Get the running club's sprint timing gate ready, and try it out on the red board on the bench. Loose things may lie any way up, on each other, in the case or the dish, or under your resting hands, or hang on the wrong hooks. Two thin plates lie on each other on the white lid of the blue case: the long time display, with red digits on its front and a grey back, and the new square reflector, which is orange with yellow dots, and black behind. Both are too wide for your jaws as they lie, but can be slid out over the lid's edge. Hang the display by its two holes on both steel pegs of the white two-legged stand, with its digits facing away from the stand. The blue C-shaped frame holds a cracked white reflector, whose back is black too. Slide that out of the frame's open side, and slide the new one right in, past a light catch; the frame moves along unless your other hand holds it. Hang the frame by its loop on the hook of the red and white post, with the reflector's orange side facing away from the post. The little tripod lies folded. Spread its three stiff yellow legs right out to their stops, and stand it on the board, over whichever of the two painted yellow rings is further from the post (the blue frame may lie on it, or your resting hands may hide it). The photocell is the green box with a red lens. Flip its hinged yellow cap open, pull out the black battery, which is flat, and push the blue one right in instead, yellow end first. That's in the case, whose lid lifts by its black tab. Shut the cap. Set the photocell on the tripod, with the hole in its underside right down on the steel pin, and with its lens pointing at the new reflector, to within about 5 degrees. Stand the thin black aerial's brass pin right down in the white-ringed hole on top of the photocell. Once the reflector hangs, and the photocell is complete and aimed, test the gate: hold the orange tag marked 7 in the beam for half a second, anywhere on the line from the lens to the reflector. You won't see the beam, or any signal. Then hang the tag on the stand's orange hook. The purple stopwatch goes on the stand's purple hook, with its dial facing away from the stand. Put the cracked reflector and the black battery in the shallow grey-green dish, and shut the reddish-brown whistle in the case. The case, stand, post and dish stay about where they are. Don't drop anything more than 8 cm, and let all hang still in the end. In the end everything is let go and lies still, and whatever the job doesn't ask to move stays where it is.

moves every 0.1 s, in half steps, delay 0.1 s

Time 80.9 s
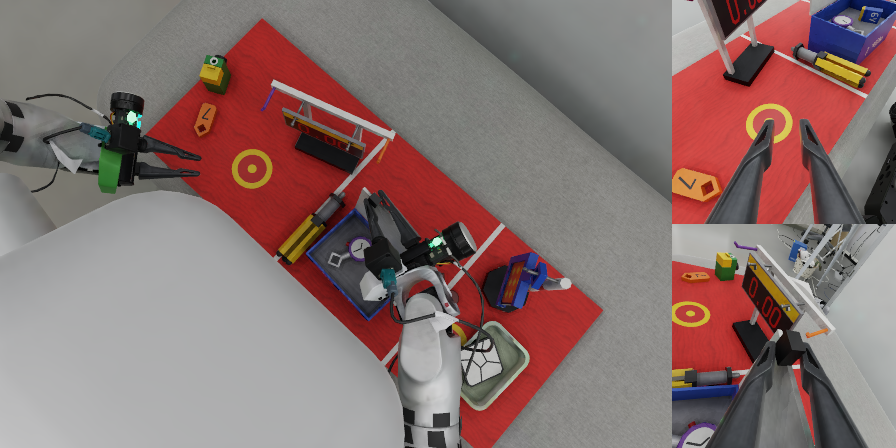C581 R512655284462519591582461542018e524649202 L453672297593535493492502400019e408614291

hold
hold
hold
R510498484 L513496493501500504500
R516494470 L526494486501498510500
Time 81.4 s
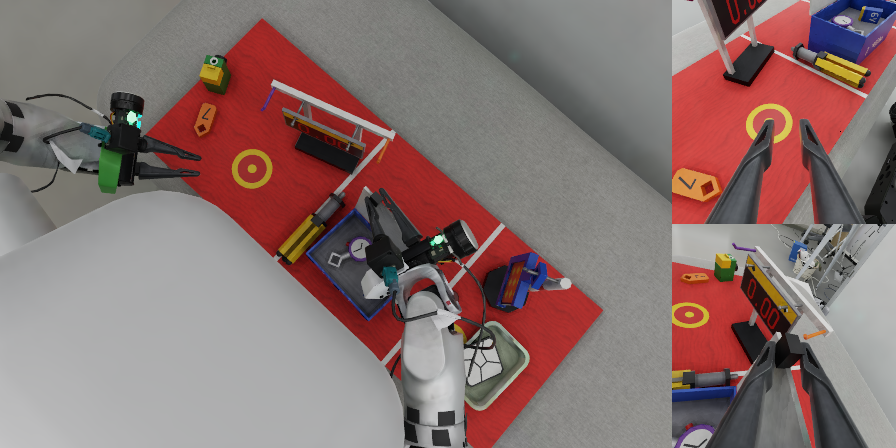C581 R513655284462519590581460543018e525648202 L453672297593535493492502400019e408614291

R524494445493504499500 L555486473504496521508
R530494425489508500500 L578482459505496531508
R537504407482518501500 L592484451504500533512
R540514396473526501500e518460393 L599494447504504535508
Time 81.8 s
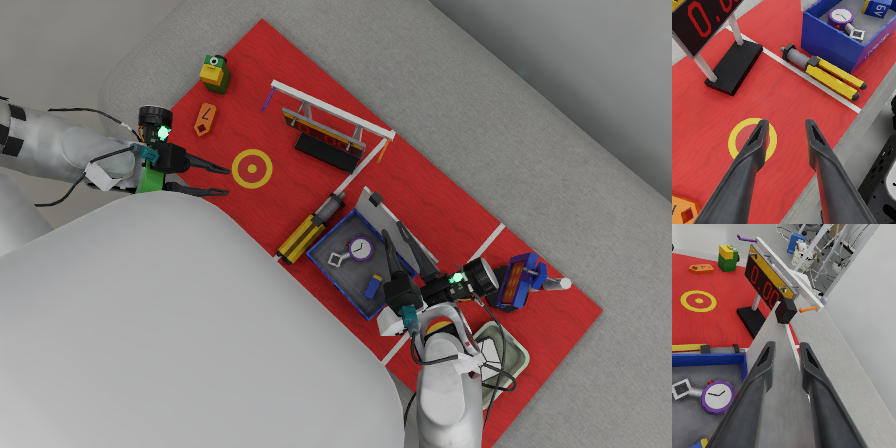C581 R519653271467524591584463540018e528645189 L466670290585553496494503400029e408612291

R540528390469528503500e510448394 L605506444503506534510
R540538393470528501500 L602516444501508533506
R537546396472528503500 L602526447500508531500
R535548396473526504500 L602532452501506530500e620564502
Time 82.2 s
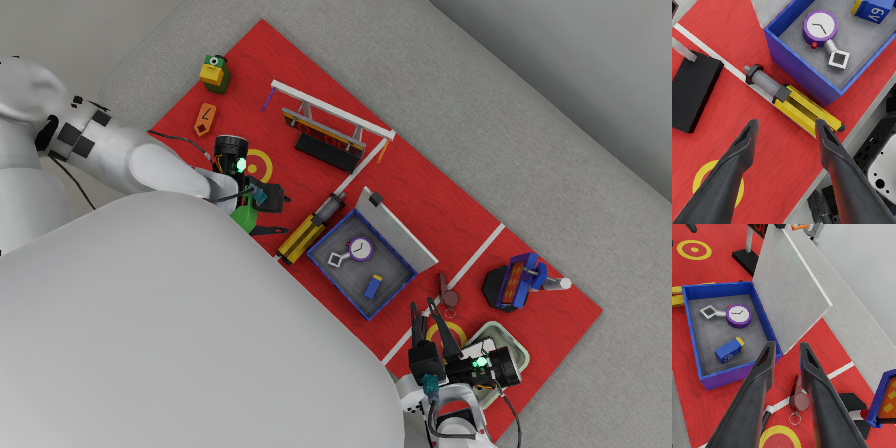C581 R528659249486542590592471528018e529635168 L486673279567575495491502400040e424620297

R536548397475524506500 L586528459501506524500e603552488
R537546396475522506500 L572526465498504521500
R534538410476518504500 L550518479500502514500
R529528424482514504500 L530510487500502506500
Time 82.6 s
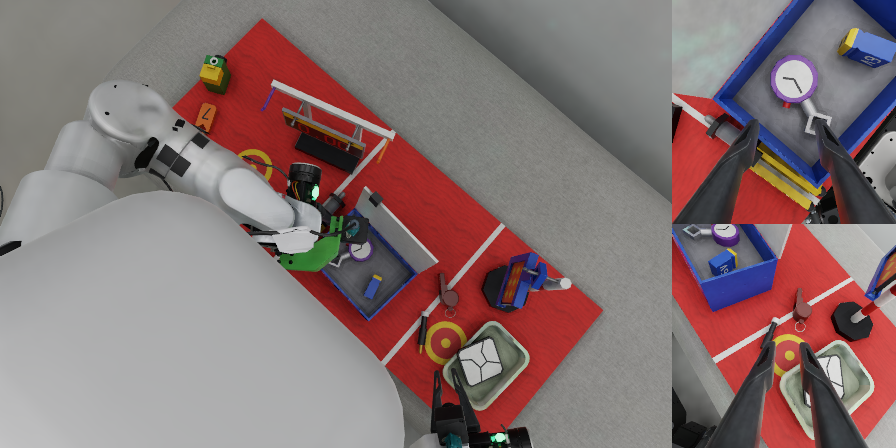C581 R536668228500556583597479515018e529621157 L503679271552585494487500401040e444630296

R520518446489508503500 L513506496
R511512466491504503500 L504500499
R506506486
R501502496
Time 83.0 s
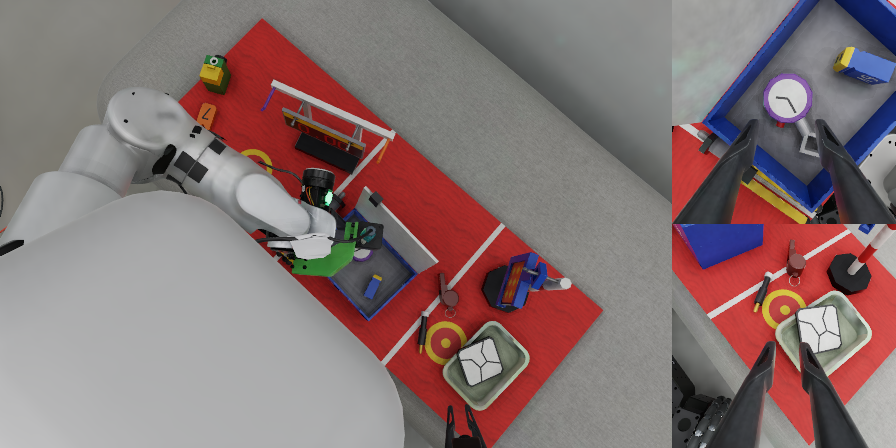C581 R540671218503563578598482511018e531613156 L506680270550586493487500401040e448631295

hold
hold
hold
hold
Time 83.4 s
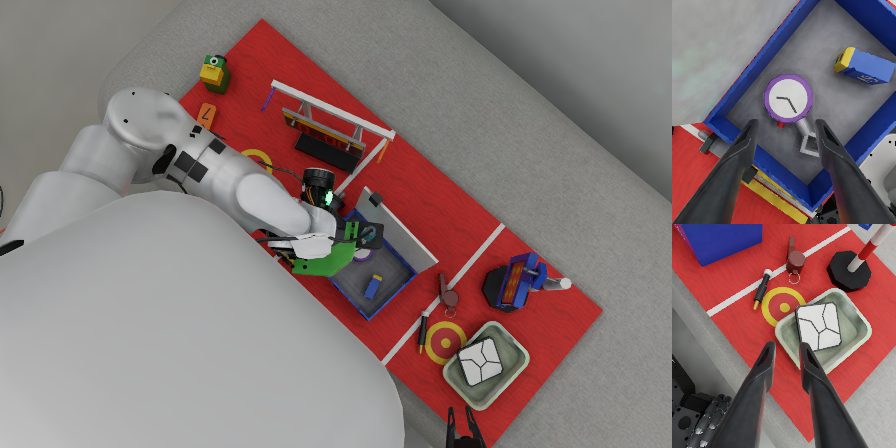C581 R540671218503563578598482511018e531613156 L506680270550586493487500401040e448631295

L506508497
L510516499500498503500
L509518497
L509518497
L509520497
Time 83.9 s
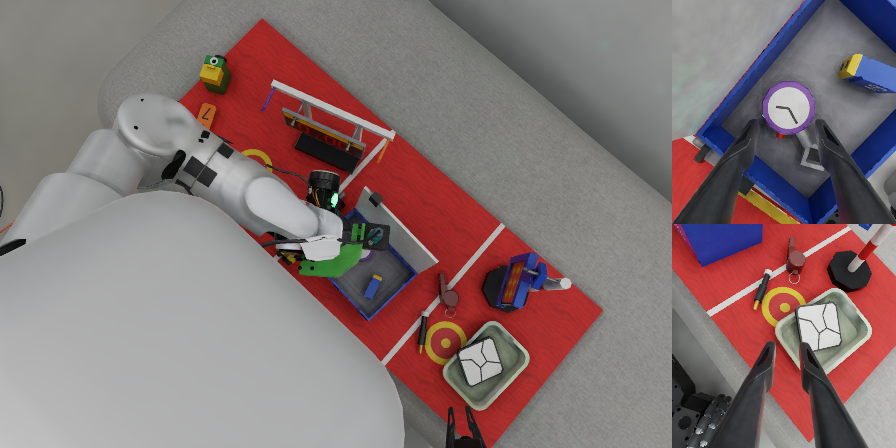C581 R540671218503563578598482511018e531613156 L507683270549587494488500401040e450632293

L509520497
L509520497
L509520497
L506512497500500500461
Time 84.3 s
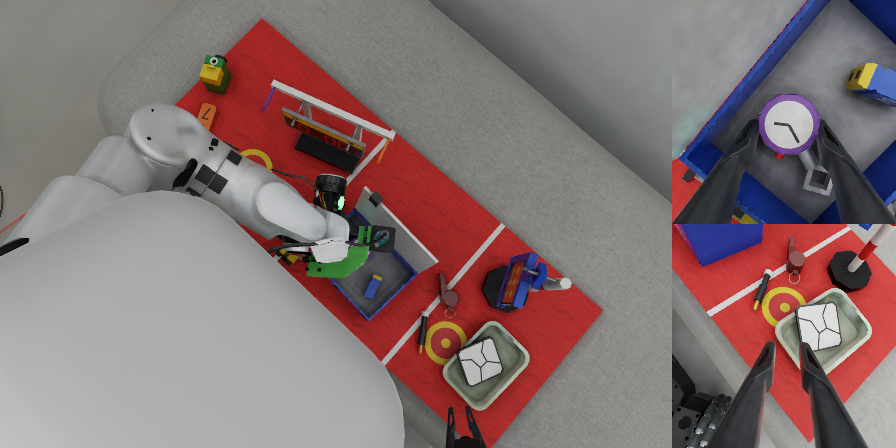C581 R540671218503563578598482511018e531613156 L510687270549587494488500401040e452634291

L501504499500500500461
L499502499500502500466
L499502499500500500466
L500502500500500500466
